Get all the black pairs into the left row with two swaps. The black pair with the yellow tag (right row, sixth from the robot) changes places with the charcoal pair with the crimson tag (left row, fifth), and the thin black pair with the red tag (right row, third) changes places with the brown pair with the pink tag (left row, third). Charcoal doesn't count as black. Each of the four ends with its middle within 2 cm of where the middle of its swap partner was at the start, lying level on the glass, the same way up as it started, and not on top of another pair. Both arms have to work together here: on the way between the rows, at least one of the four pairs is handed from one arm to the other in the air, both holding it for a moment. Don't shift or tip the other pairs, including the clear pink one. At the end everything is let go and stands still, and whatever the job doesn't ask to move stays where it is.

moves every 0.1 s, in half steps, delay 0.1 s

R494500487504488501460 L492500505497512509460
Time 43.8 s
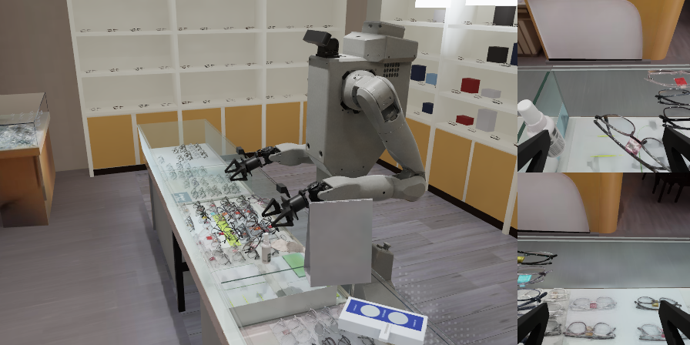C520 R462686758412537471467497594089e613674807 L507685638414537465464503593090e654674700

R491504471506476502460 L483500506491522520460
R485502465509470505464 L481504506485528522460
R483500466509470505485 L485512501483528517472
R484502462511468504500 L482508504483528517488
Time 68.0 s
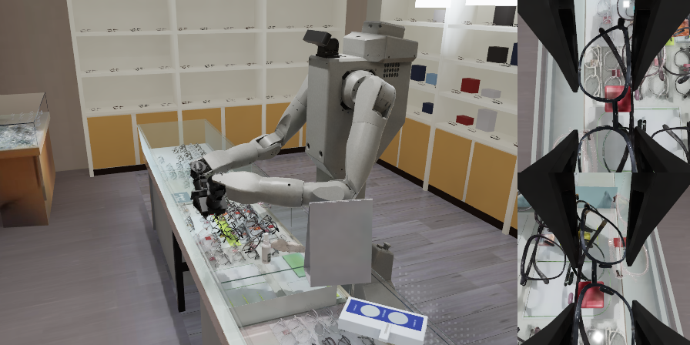C520 R447702686527560424406499465045e514666798 L450701678481584551594501534046e568663637

L500500500500500500509
hold
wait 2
L506476485
L511450470
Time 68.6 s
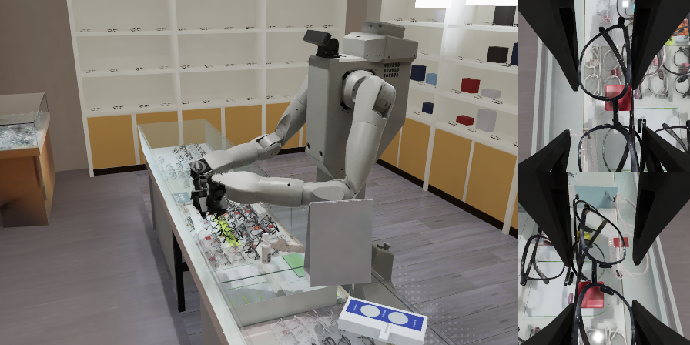C520 R447702686527560424406499465045e514666798 L451700678482584551594500534057e568662636

L513432458
L506448455
R486502527500502500500 L500476470
R472504552499504497500 L502496494
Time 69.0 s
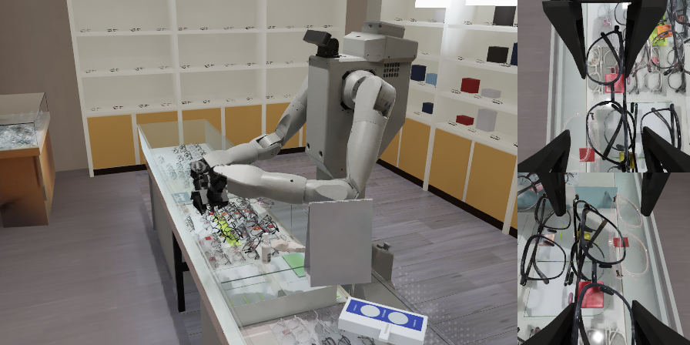C520 R447702686527560424406499465045e514666799 L452690672481584551594501534057e569660632

R474502548 L504504501
R466508562 L503502503
R468506565500504500500 Le500492489
R471506562 Le500492487
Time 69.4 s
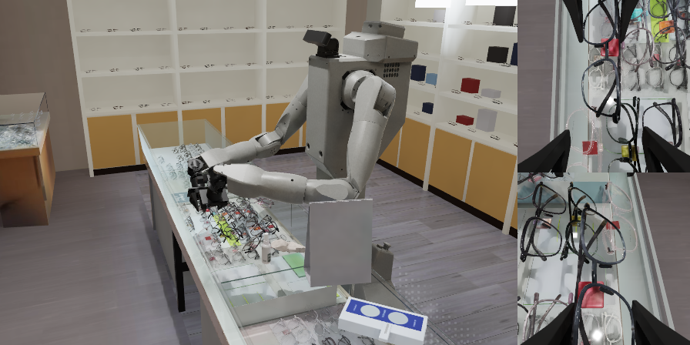C520 R441701694526559423406499467045e513665803 L452690672481584551594501534057e569659631

R468506563499504497500 L501502496
R472506560 L496494488
R474504552501504498500 L496496492
R478504541
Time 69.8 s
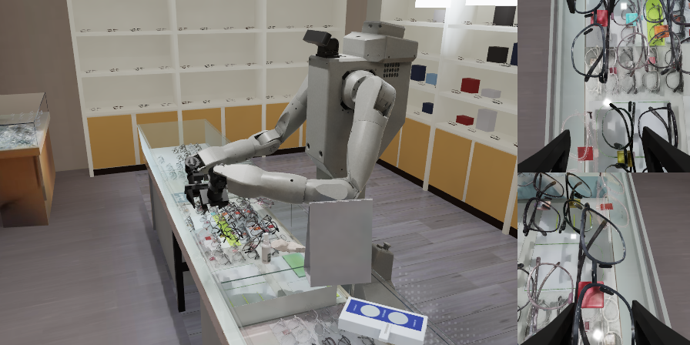C520 R436702705525558422405499469045e513664807 L452690673482584551594500533057e569659630

R487504529 L501502503
R492512516
R497514508
R498516506
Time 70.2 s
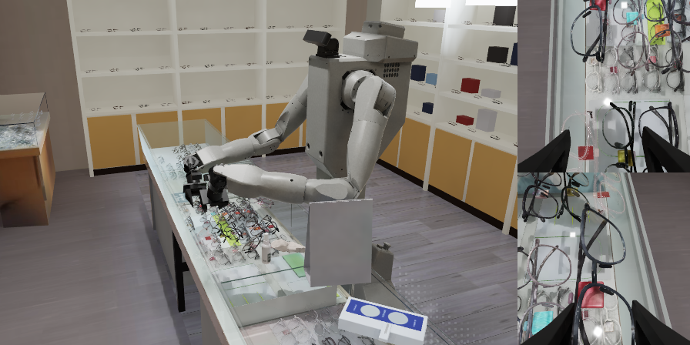C520 R434704709524558422405500470045e512663809 L452690673482584551594500533057e569659630

R499516504
R499516504
R500516500 Le499492491
R503516497 Le500492489
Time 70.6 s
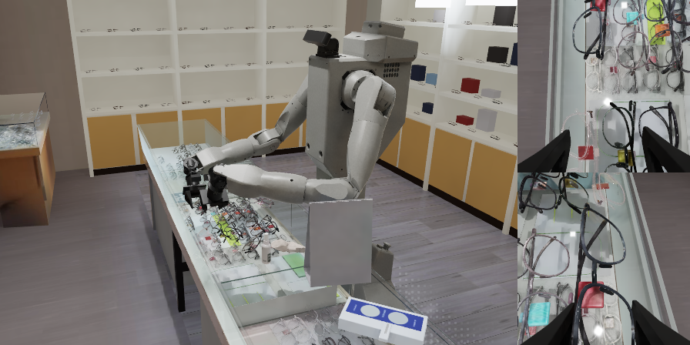C520 R433706711524558422405500470045e512663809 L452690673482584551594500533057e569659630

R501510498
hold
hold
L501502503
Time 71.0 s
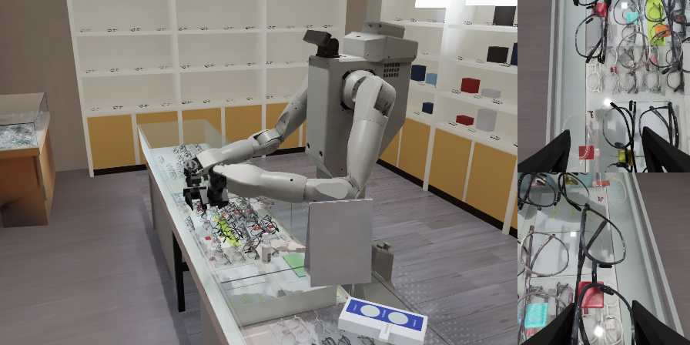C520 R434708710524558422405500470045e512664808 L452690673482584551594500533057e569658629

hold
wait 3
R500510500
R503520499
R501522498498500499500
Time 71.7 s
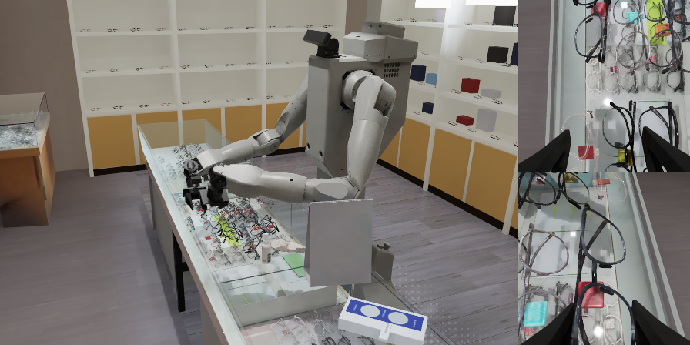C520 R433709710524558422405500470045e512664808 L452690673482584551594500533057e569658629

R503518497
R503516497
R503512499
R501512498
